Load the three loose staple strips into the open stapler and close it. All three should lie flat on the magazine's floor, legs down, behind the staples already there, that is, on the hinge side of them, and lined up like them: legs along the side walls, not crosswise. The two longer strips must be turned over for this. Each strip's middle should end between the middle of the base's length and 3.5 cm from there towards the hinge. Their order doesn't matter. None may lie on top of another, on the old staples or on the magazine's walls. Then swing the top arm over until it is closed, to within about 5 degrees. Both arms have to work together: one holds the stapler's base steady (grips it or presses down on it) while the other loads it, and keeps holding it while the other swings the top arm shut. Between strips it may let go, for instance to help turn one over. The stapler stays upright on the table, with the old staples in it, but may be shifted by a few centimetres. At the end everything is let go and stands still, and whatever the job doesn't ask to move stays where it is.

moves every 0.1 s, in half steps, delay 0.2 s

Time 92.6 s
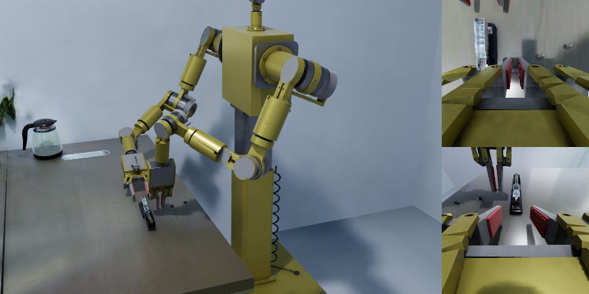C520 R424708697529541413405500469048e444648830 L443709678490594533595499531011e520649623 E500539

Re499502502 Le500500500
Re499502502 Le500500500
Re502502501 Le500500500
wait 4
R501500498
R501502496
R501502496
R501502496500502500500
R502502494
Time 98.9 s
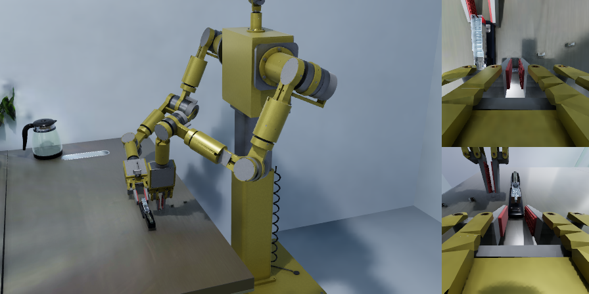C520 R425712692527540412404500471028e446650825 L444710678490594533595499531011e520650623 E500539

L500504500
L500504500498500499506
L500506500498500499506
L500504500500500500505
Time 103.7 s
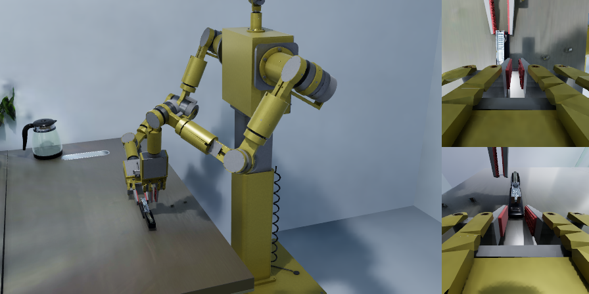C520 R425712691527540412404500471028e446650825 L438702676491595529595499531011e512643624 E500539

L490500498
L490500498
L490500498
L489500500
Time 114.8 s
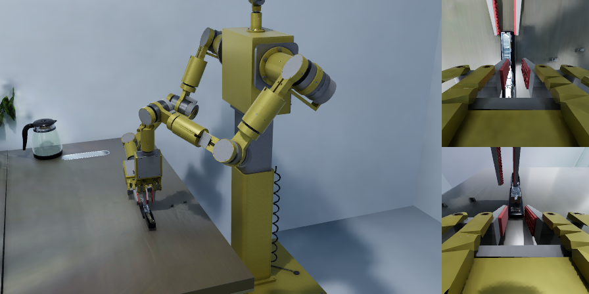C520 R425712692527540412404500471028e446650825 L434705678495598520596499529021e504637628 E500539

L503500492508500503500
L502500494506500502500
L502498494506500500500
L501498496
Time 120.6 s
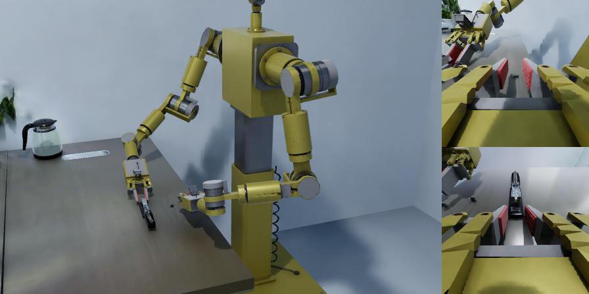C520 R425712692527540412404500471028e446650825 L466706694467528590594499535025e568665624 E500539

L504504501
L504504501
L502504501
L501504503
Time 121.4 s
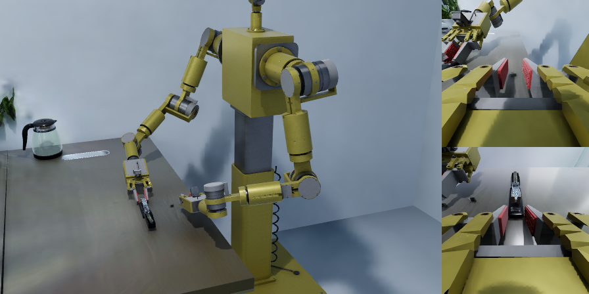C520 R425712692527540412404500471028e446650825 L467708694467527590594499535025e569665625 E500539

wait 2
L499502502
L497504503
L497504503500498500500
L497502501
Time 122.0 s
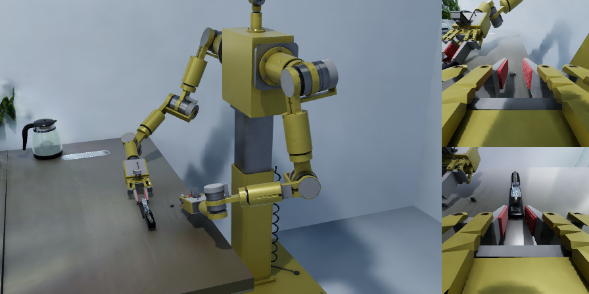C520 R425712692527540412404500471028e446650825 L467708695467526590594499535025e569665626 E500539

L499502504500498500500
L499504504
L499504504500498500500
L497504503
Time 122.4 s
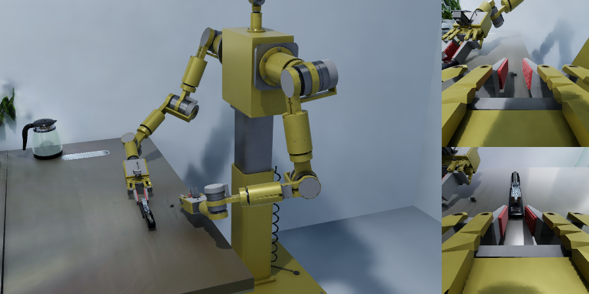C520 R425712692527540412404500471028e446650825 L466708695465526590593499536025e569665626 E500539

L497504503500498500500
L497504501
L499504502500496500500
L497504503
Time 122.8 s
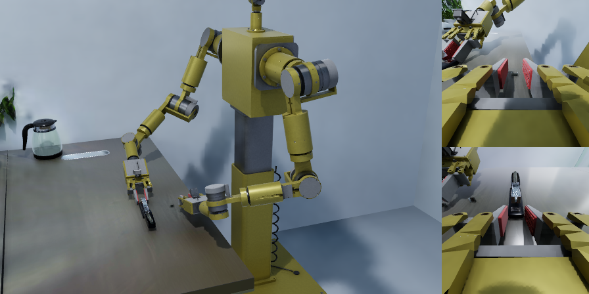C520 R425712692527540412404500471028e446650825 L466709696464526590593499537025e570666627 E500539

L499504504
L497504503500498500500
L497504503
hold
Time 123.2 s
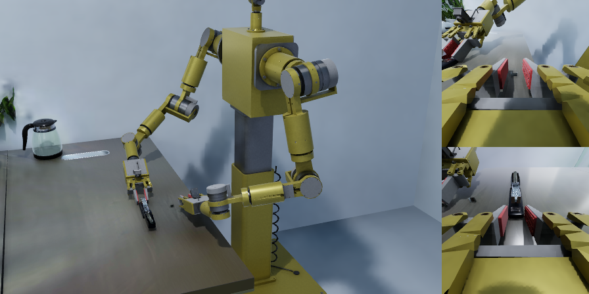C520 R425712692527540412404500471028e446650825 L465710696462526589592499539025e571666628 E500539

L499504502
L500506500
L500504500
L499504502
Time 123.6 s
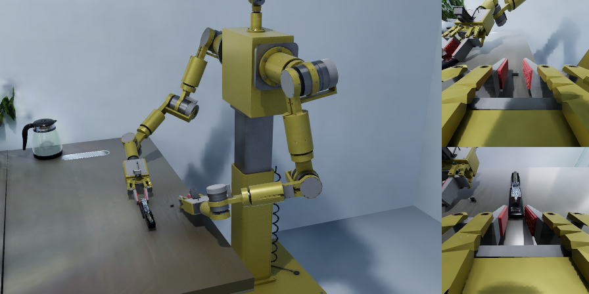C520 R425712692527540412404500471028e446650825 L465710696462526589592499540025e571666629 E500539

L499506502
L500506500
L500504500
L500504500
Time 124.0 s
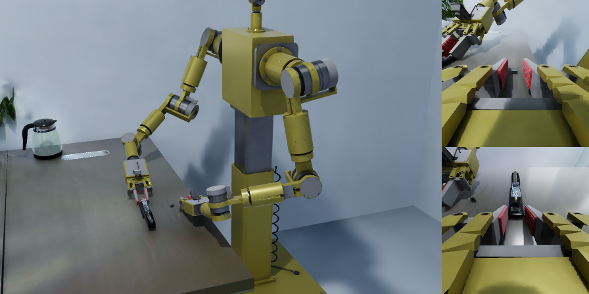C520 R425712692527540412404500471028e446650825 L465711697462527589592499540025e570666629 E500539

L500506500
L500500500
L500500500
hold
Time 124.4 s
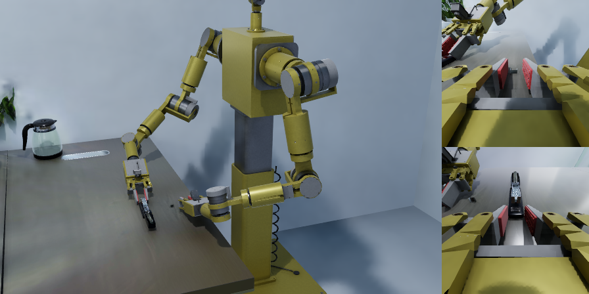C520 R425712692527540412404500471028e446650825 L466712697462526589592500539025e570666629 E500539

L500500500
hold
L499500497
L500502496
L500502496
L499504497
L500506500
L500500500
L500500500
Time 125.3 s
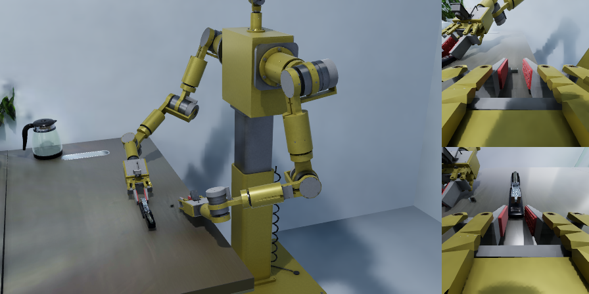C520 R425712692527540412404500471028e446650825 L465712697462526589592500539025e570666629 E500539

L502500501
hold
hold
hold
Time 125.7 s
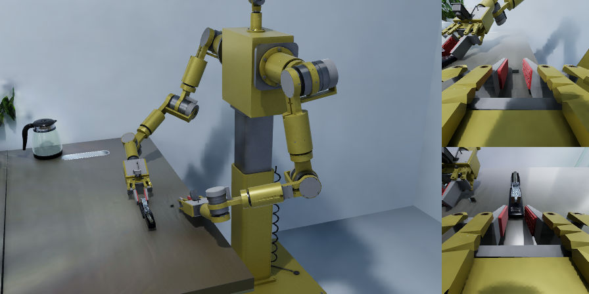C520 R425712692527540412404500471028e446650825 L465712696462526589592500540025e570666629 E500539

hold
L500498500500500500491
L500498500500500500491
L500500500500500500493
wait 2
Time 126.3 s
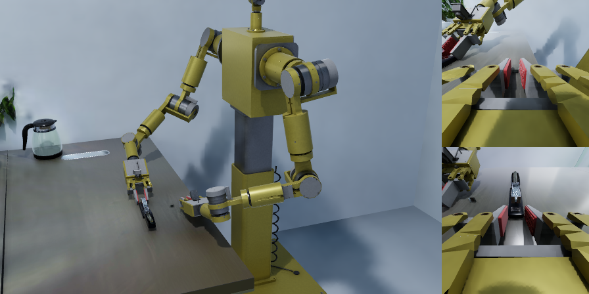C520 R425712692527540412404500471028e446650825 L465712696462526589592500540015e570666629 E500539

hold
L500500500500500500494
L500502500500500500494
L500502500500500500495
hold
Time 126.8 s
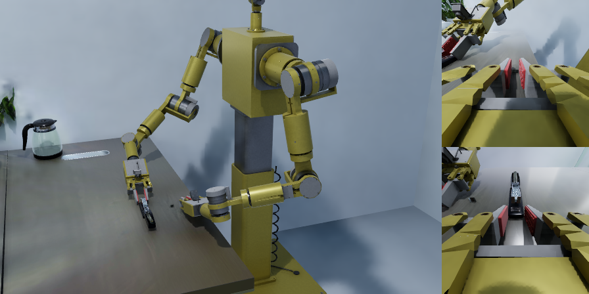C520 R425712692527540412404500471028e446650825 L465712696462526589592500540012e570666629 E500539

hold
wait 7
L497478497496500499500
L494456493492502497500
L488472491484504496500
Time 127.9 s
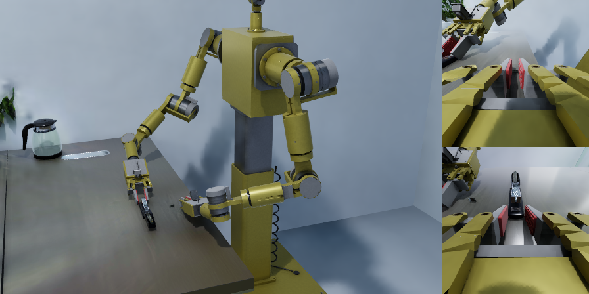C520 R425712692527540412404500471028e446650825 L465711696462527588592500540011e570666629 E500539

L480494484475504493500
L481498487479502494500
L481498487481502495500
L480500484476504491500
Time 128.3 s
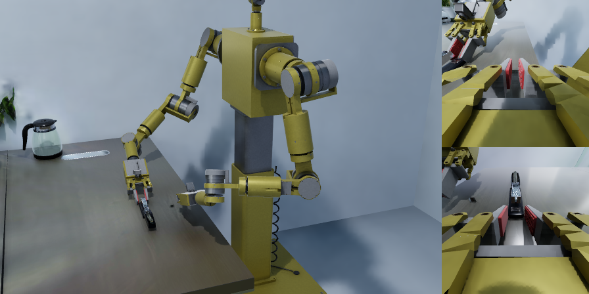C520 R425712692527540412404500471028e446650825 L462707694465539585592500538011e568665625 E500539

L481498487479504494500
L480498486479504494500
L478498483475504493500
L480496486479504494500
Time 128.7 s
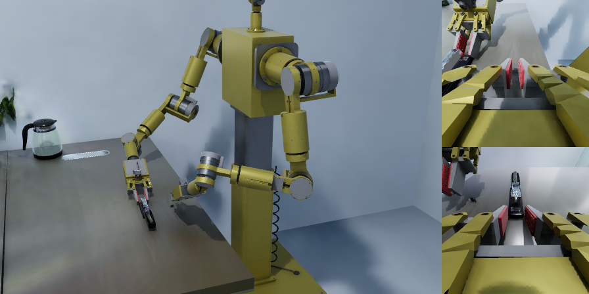C520 R425712692527540412404500471028e446650825 L459707691469555578593500536011e561664621 E500539

L479498488479504494500
L478498485475502493500
L480496486479502494500
L480496486479504494500
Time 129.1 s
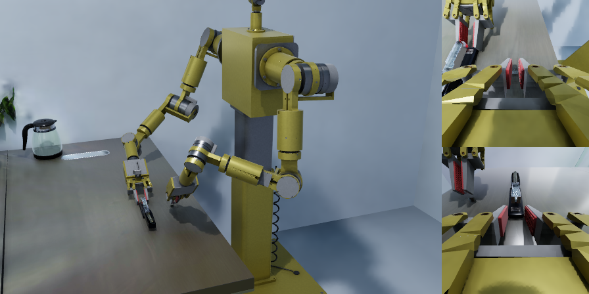C520 R425712691527540412404500471028e446650825 L455708686475570567594501534011e551661618 E500539

L478498485477504492500
L479496488481504493500
L481498489481502495500
L481498489482502496500
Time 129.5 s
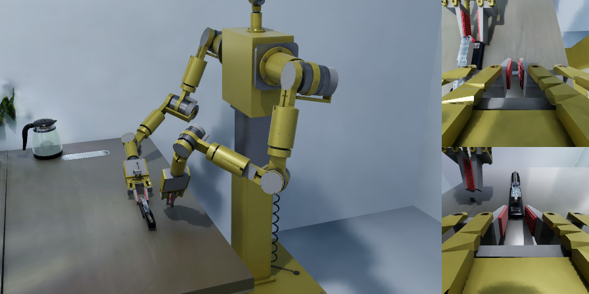C520 R425712691527540412404500471028e446650825 L451708684480580557595501532011e540658618 E500539

L483498489483504494500
L485498490485502494500
L486498493486502497500
L488498493488502498500
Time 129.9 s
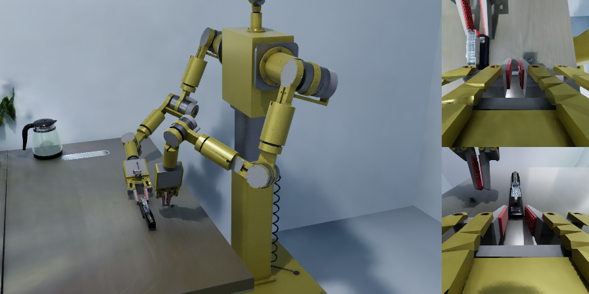C520 R425712691527540412404500471028e446650825 L448708681486588545595500530011e529654619 E500539

L490498492489502496500
L492500493489502496500
L491498495491500497500
L491498497492500497500
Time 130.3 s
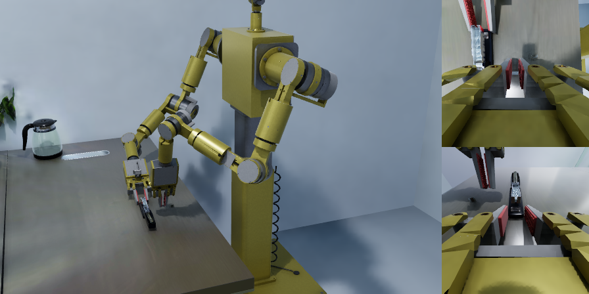C520 R425712691527540412404500471028e446650825 L446707679489593536596500528011e522650621 E500539

L491500495494502498500
L495502496
L498504499498500499500
L500506500
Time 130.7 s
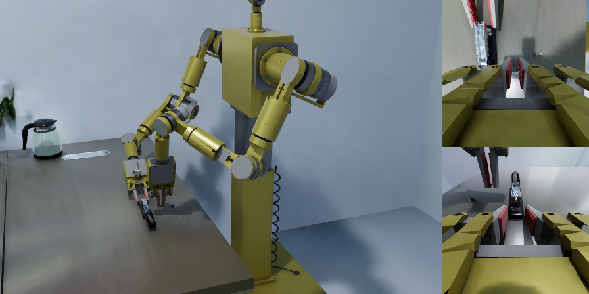C520 R425712691527540412404500471028e446650825 L444707677491595531596500528011e518648622 E500539

L498506499
L498506499498500499500
L500506500
L500504500
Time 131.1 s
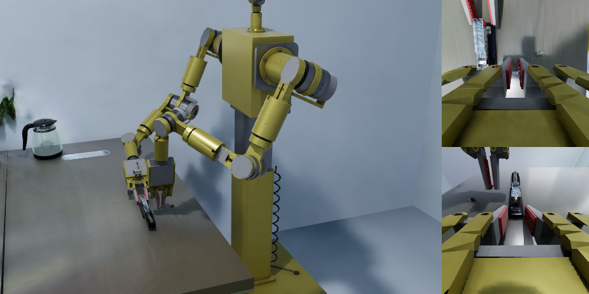C520 R425712691527540412404500471028e446650825 L444708677492595531596499528011e518648622 E500539

L498504499498500499500
L498504499
L498504499
L500506500
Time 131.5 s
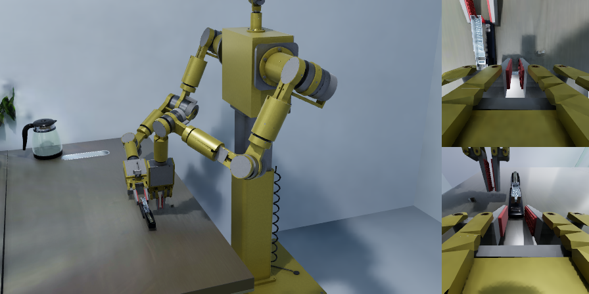C520 R425712691527540412404500471028e446650825 L444709677492595529596499528011e517647623 E500539

L500506500498500499500
L498506499
hold
hold
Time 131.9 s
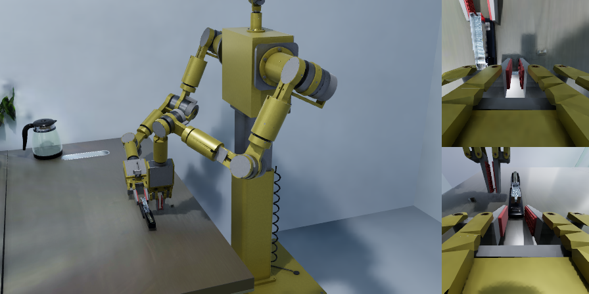C520 R425712691527540412404500471028e446650825 L443711677492596529596499528011e517647623 E500539

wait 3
L500504500
L500504500
L502506501
L500506500
L500506500
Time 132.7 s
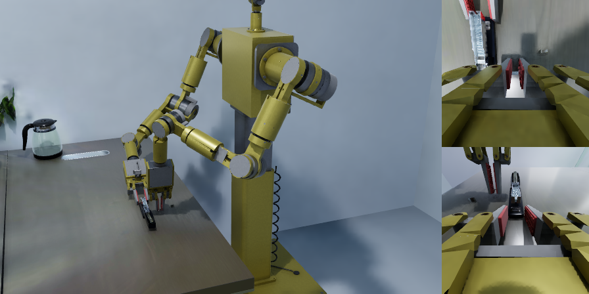C520 R425712691527540412404500471028e446650825 L443711677492596528596499529011e517647623 E500539

hold
L500502500500500500511
L500502500500500500511
L500502500500500500513
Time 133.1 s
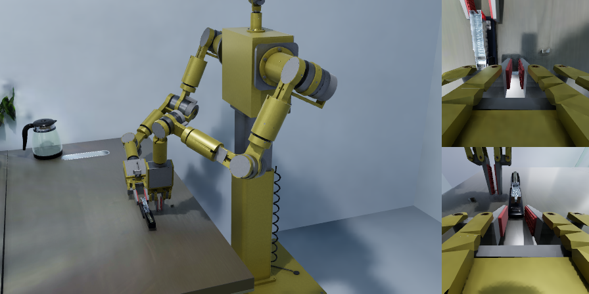C520 R425712691527540412404500471028e446650825 L443711677492596528596500529011e517647623 E500539

L500502500500500500507
hold
hold
L500504500
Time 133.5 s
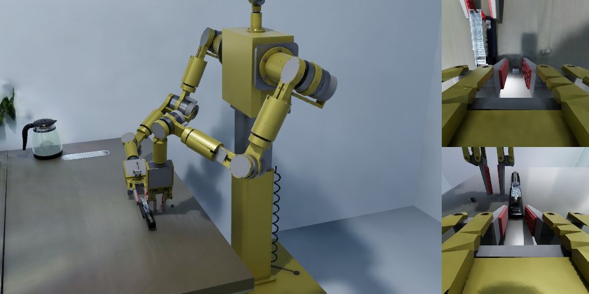C520 R425712691527540412404500471028e446650825 L443712677492596528596500529023e517647623 E500539

L500504500
L500504500
L500506500
L500506500
L500506500
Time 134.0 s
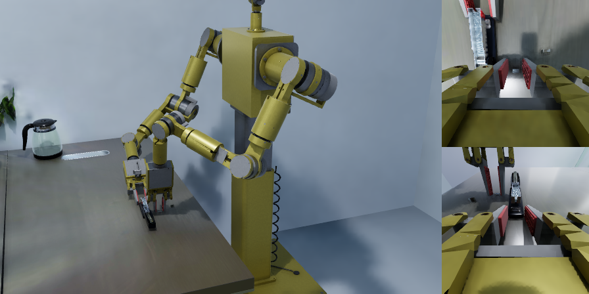C520 R425712691527540412404500471028e446650825 L443712677492596528596500529024e517648623 E500539

L500506500
L500506500
L500500500
L500500500
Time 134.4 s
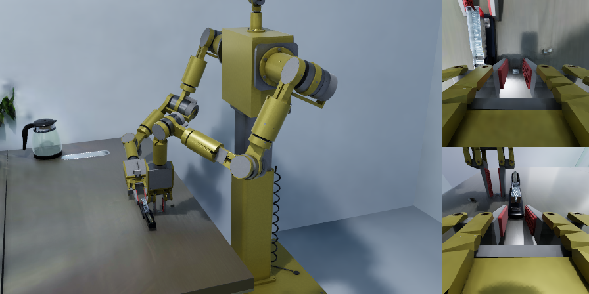C520 R425712691527540412404500471028e446650825 L442713677492596528596500529025e517648623 E500539

L500500500
L500498500
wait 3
L500500500
L501498498502500501500
L500500500502500501493
L500500500502500501493
L500500500502500501485
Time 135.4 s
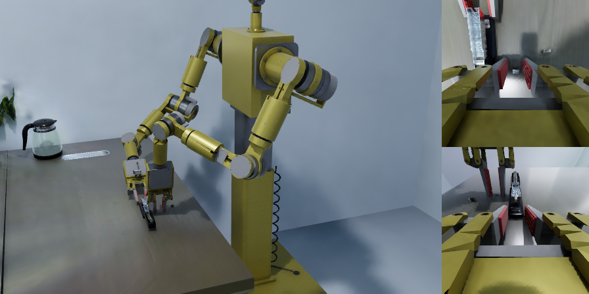C520 R425712691527540412404500471028e446650825 L443713677492595529596500528024e517648623 E500539

L501500498500500500491
L500500500500500500495
hold
hold
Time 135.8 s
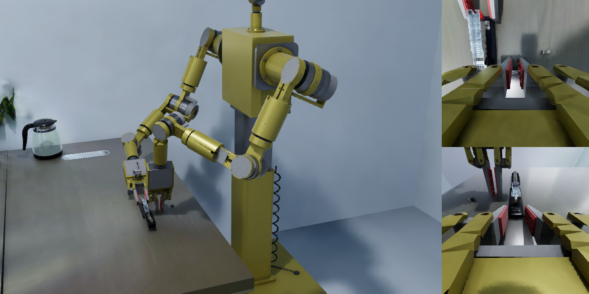C520 R425712691527540412404500471028e446650825 L443712677492595529596500528011e518648623 E500539

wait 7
L500500500500500500509
L500500500500500500509
L500502500500500500508
hold
hold
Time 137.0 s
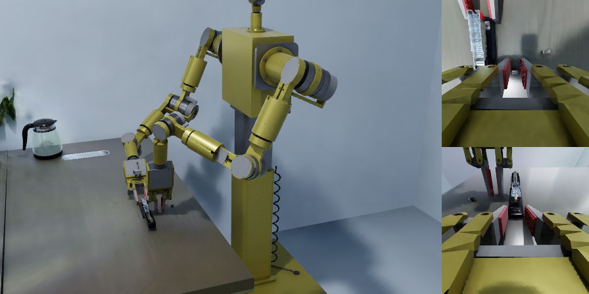C520 R425712691527540412404500471028e446650825 L443712677491595529596500528016e518648623 E500539

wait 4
L501500498
L501500496
L502500494
hold
hold
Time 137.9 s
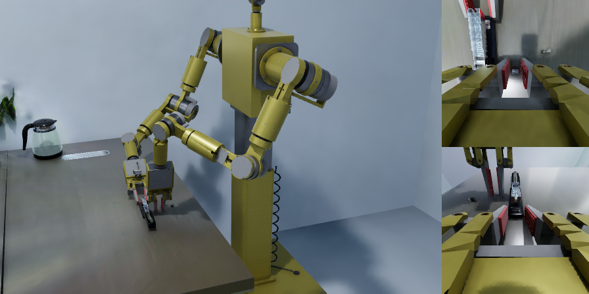C520 R425712691527540412404500471028e446650825 L443712677491595529596500528018e518648623 E500539

hold
hold
L500502500500500500490
L500502500500500500490
L500500500500500500493
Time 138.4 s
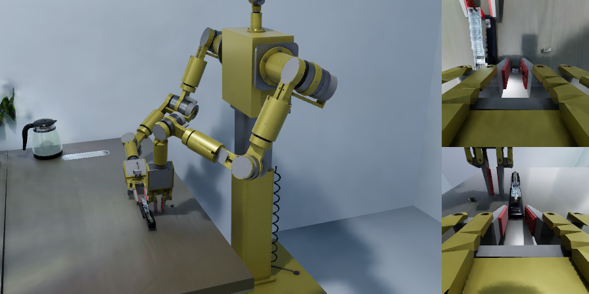C520 R425712691527540412404500471028e446650825 L443712677491595529596500528018e518648623 E500539

hold
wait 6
L494472498
L488444498
L470446495
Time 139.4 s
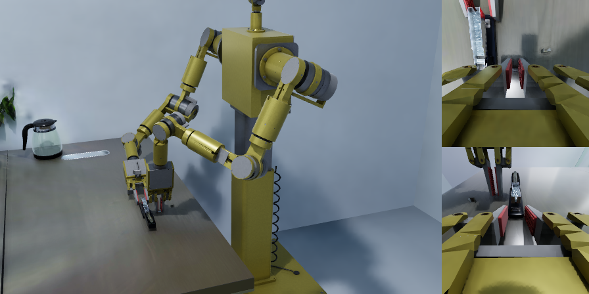C520 R425712691527540412404500471028e446650825 L443712677492595529596499528011e517647623 E500539

L460460494
L470480495
L482494497
L488500498
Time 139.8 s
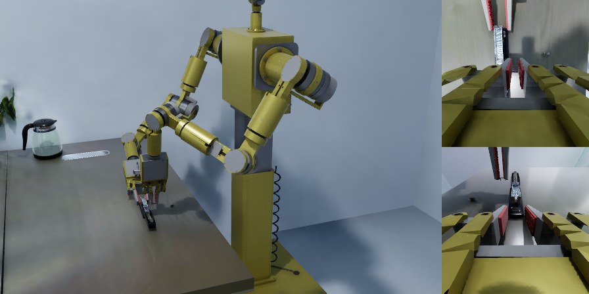C520 R425712691527540412404500471028e446650825 L437703675492595529596500529011e512643623 E500539

L488500498
L490500498500498500500
L492502499
L492502499
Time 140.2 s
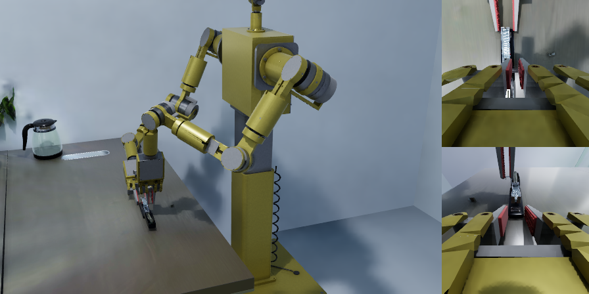C520 R425712691527540412404500471028e446650825 L435703674492595529596500529011e510641623 E500539

L492500499
L494500500
L494500500
L494500500
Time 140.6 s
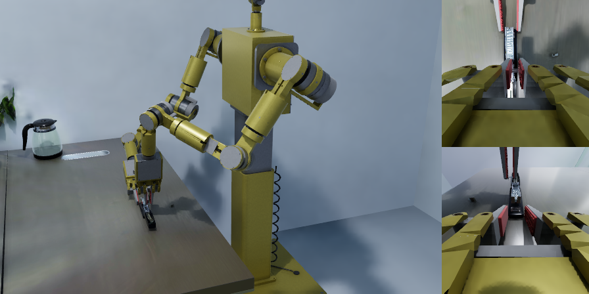C520 R425712691527540412404500471028e446650825 L433703674492595529596499529011e509640624 E500539

L496500499
L496500499
L496502500
L496502500
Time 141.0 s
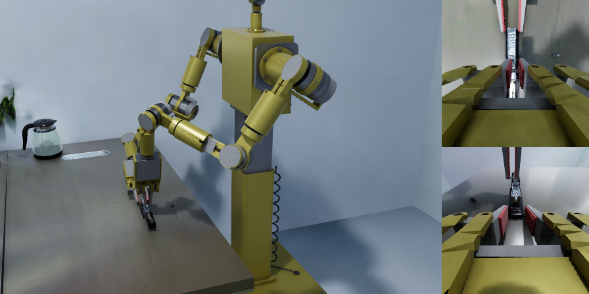C520 R425712691527540412404500471028e446650825 L432703674492595529596499529011e508640624 E500539

L496504499
L496504499
L497504501
L496504500
